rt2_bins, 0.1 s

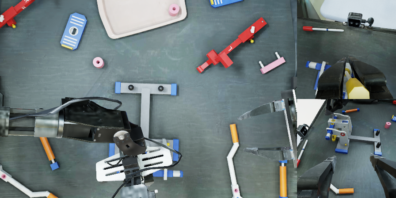R -45 -209 185, -16 91 -39, 99 17 -1, 58. L -162 6 139, -66 -18 -73, -22 97 -4, 3. Camera 3 6 871, 3 -2 -100, 0 -100 2

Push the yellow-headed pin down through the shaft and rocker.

0 128 128 128 128 128 128 0 128 128 128 128 127 128 246
